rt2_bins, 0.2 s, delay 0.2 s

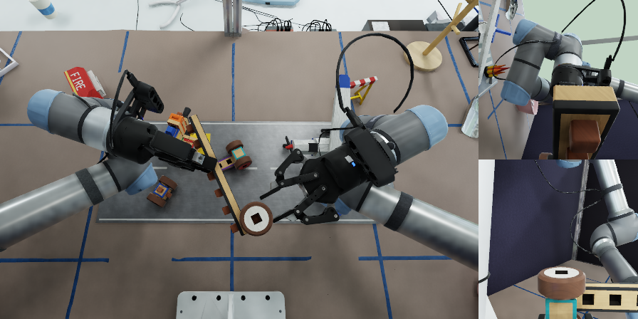R 293 -77 274, -44 89 -12, 88 45 11, 40. L 364 29 288, -32 -94 -6, -10 -3 99, 32. Camera 226 -18 691, 35 -1 -94, -1 -100 1

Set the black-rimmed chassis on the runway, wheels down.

0 132 114 133 128 128 128 138 131 140 121 154 94 124 255
